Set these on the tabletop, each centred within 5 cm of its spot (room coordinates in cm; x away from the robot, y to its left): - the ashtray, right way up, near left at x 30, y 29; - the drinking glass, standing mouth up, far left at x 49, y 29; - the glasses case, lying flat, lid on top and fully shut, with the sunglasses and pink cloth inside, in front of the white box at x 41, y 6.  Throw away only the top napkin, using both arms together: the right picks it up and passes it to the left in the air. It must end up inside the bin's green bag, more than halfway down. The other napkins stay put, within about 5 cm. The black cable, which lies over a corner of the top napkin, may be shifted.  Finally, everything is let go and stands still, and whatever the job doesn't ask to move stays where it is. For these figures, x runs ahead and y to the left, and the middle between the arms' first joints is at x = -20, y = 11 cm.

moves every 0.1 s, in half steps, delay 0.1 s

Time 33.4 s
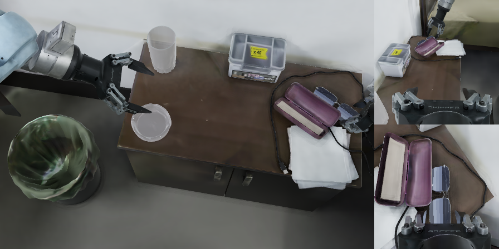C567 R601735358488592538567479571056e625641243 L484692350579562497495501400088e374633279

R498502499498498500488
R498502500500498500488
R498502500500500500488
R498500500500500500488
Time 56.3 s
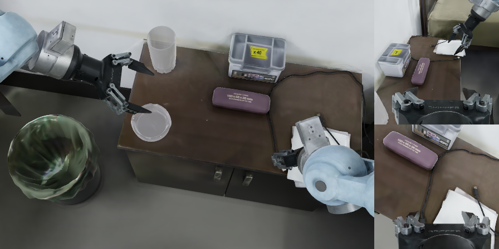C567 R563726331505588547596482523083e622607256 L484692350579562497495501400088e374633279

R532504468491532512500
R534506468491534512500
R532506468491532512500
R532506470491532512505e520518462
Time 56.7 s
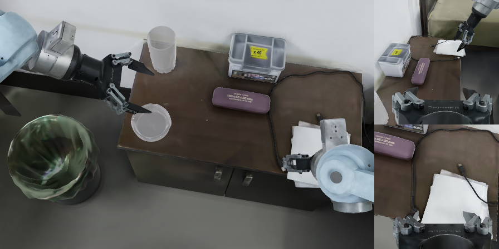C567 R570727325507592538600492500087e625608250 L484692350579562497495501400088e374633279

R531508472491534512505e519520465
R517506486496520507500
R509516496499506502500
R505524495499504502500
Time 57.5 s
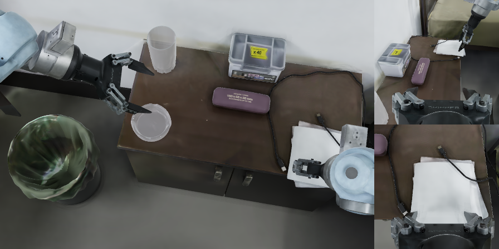C567 R576732320507595532598500480091e628612245 L484692350579562497495501400088e374633279

R503516495
R503518495498502500500
R503516497
R501508498
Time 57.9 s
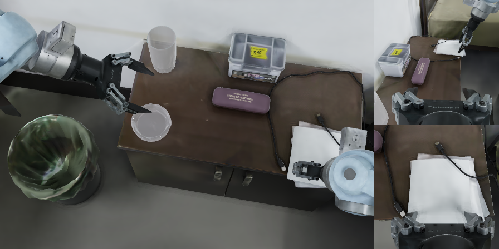C567 R576735319507595531598500479091e628613246 L484692350579562497495501400088e374633279

R500504498
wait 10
R502504500
R502504500
R501502498500500500460
R501500498500500500460
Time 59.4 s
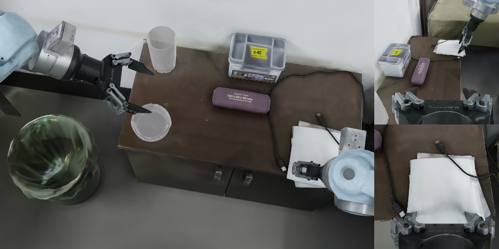C567 R576736320507595531598500479088e628614246 L484692350579562497495501400088e374633279

R503504493500502500460
R501508487498502500460
R502508483496500499460
R504510481494500499460
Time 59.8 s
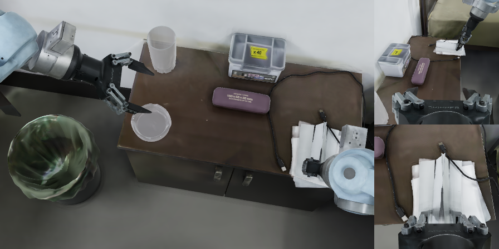C567 R576734321507594533598501478036e628614246 L484692350579562497495501400088e374633279

R504510483494500499472
R505510485496500499488
R503508487
R503508487
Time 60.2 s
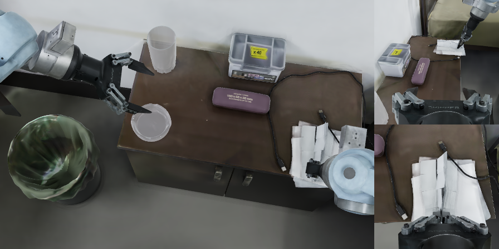C567 R576734321507594532598500479004e628614246 L484692350579562497495501400088e374633279

R504508489
R504508489
R503508487
R503506487
R505506487
R500500500500500500497
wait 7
R494472493 L505498497
R489444486500498500497 L510496491500502500500
R484434491 L514494491
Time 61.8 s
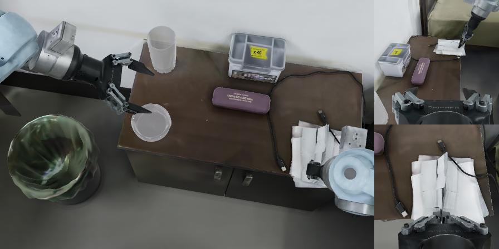C567 R576732319507595531598500479004e628613245 L484692350579562497495501400088e374633279

R478450503507482503497 L516492488500504500500
R476466510510468506498 L520490487502506500500
R476476510510468506498e514504462 L522490487502506500500
R474478512510468506498e510504471 L521490485500506500500
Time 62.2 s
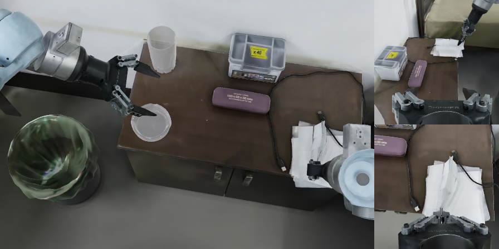C567 R571723319499593536600503494003e631610239 L487691348579562495493501400088e374633280

R466480514508466506498 L519490485500506500500
R471480517509468504498 L519492485500506500500
R473478518509468504498 L519492483500506500500
R475480516510468506498 L519490483
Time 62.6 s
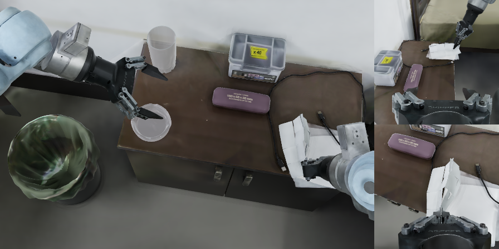C567 R563720321485591539598507521003e632610235 L491689345578562492489501401088e375634281

R476480520510468506498 L519492485500506502500
R475482518509468504498e497480505 L521492485500506500500
R476478520511468504498e494474512 L521490485500506500500
R474478520509466504498 L517492486500506500500
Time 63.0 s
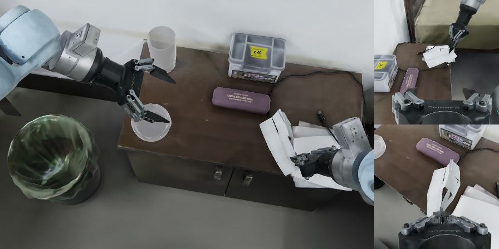C567 R557717323471588539589509545003e632608235 L495688342578562489486501401088e377634283

R474480520509468504498 L519490485502506500500
R475478524512468506498 L519492483500506500500
R474478520510468506498 L512494489
R476480522509468504498e488480527 L505498495
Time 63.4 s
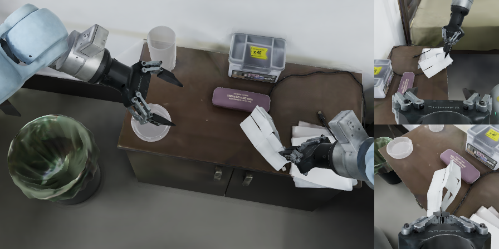C567 R550714326458584535574509567003e630605238 L498686340577562487482501402088e378634284

R474480522511468504499e487480532
R477480524511468504499
R476480522510468506499
R475478524512468506499
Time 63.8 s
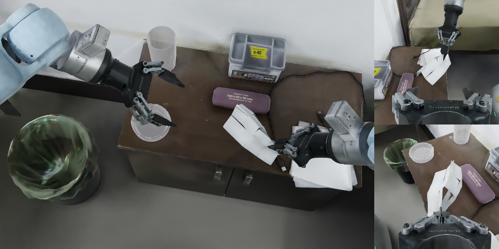C567 R543711328446580528554507584003e628602244 L498686339577562486482501402088e378634285

R478482521511470504499
R480484519507474503499
R486486518507480503499
R493488516506490501499e497508507
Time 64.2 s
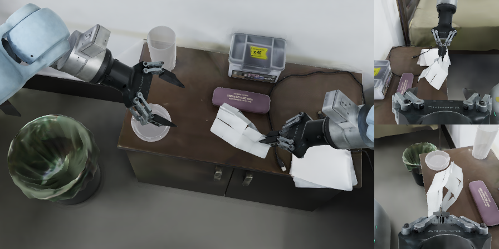C567 R538708330439577520535504594003e625601250 L499686339577562486482501402088e378634285

R494492510504492501499e499510504
R488490509503490503499
R489488513505488503499
R489488513507486503499
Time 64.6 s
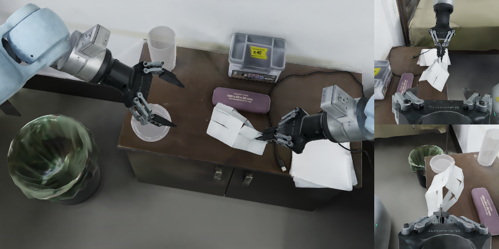C567 R536707331436575516527502596003e623603253 L499686339577562486481501402088e378634285

R491488512505488503499
R494492510502494501499
R498494511
R499494506
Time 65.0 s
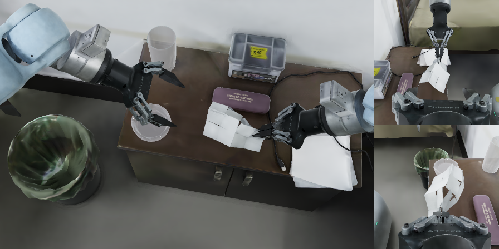C567 R535706332434574513520501598003e622603255 L499686339577562486481501402088e378634285

R499494504
R499494504
R499494504
R499494504
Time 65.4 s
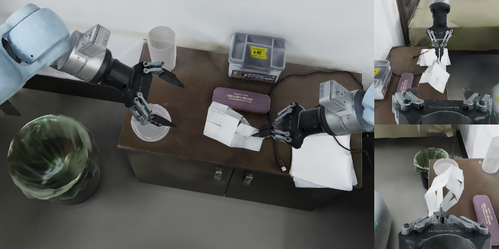C567 R535706333434574513520501598003e622603256 L499686339577562486481501402088e378634285

R500496502
hold
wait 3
L526512513
L549526524
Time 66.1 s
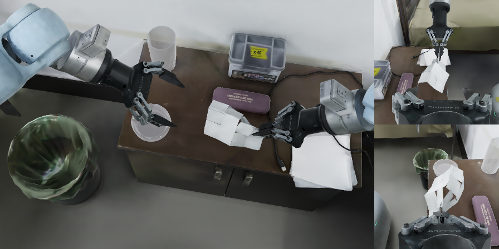C567 R535706333434574513520500598003e622603255 L499686339577562486481501402088e379635286

L551526523
L546534514
L546540506
L544542496
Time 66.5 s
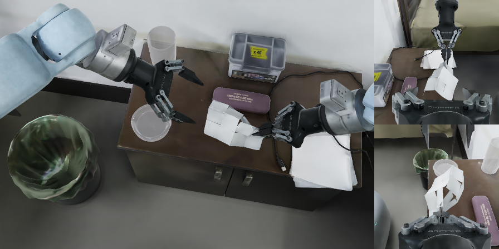C567 R535706333434574513520500598003e622603255 L510692342577562486481502402088e385638292

L524526498
L518520500
L520522499
L524522497
